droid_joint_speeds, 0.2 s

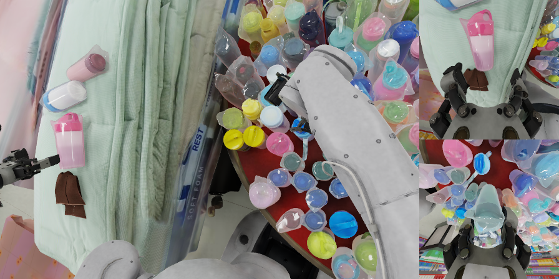R joints 29 -90 -28 -55 27 -25 80, 497 -8 312, 0 2 -100, 96 -27 0, 56. L joints 42 83 -39 -110 -57 -21 -67, 149 551 567, 39 21 -89, 39 -92 -5, 96. Camera 359 -92 977, -1 47 -88, 37 -82 -44

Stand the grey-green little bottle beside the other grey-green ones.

[0.05, -0.08, -0.27, 0.01, 0.17, -0.03, -0.17, 0.70, 0.02, -0.04, 0.07, 0.03, 0.05, 0.00, 0.02, 0.20]
